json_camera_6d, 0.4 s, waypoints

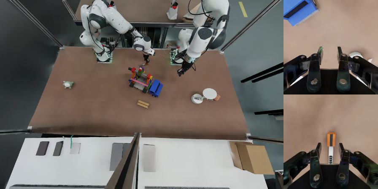R 57 -440 1193, 2 27 96, 44 86 -25, 44. L 349 -179 783, 5 39 92, 83 -52 18, 30. Camera 1053, 0 -31 -95
{"right": {"position": [0.057, -0.440, 1.193], "rotation": [0.898, -0.429, 0.098, 0.439, 0.863, -0.251], "gripper": 0.044}, "left": {"position": [0.349, -0.179, 0.783], "rotation": [-0.549, -0.757, 0.354, 0.834, -0.522, 0.177], "gripper": 0.030}}

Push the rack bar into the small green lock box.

{"right": {"position": [0.062, -0.439, 1.200], "rotation": [0.901, -0.421, 0.101, 0.432, 0.857, -0.282], "gripper": 0.044}, "left": {"position": [0.350, -0.180, 0.786], "rotation": [-0.549, -0.758, 0.352, 0.834, -0.523, 0.173], "gripper": 0.030}}
